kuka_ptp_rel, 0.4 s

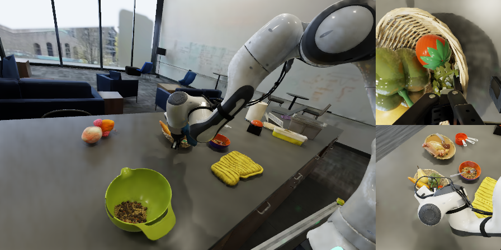R joints 34 38 -6 -108 -51 148 22, 604 247 43, 39 -32 -86, -67 54 -51, 37. Camera 25 572 476, 77 -47 -42, -43 -88 21

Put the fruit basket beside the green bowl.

PTP_REL {A1 -0.16, A2 -0.10, A3 0.08, A4 -0.13, A5 -0.11, A6 0.15, A7 0.03}
GRIP(0.0)
